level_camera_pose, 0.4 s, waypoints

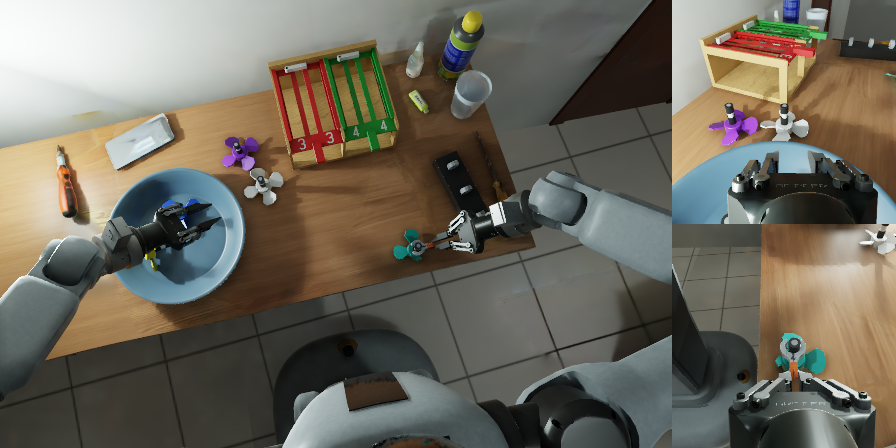R 214 1061 202, -62 78 -11, -19 -1 98, 9. L -266 1019 265, 66 57 49, 59 0 -81, 35. Camera 1109, 0 97 23, 100 0 0
R554765301438578489481499598009 L434755316566557549559500419035

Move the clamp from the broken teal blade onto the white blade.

R553755301438578489481499598000 L434755316566557549559500420036
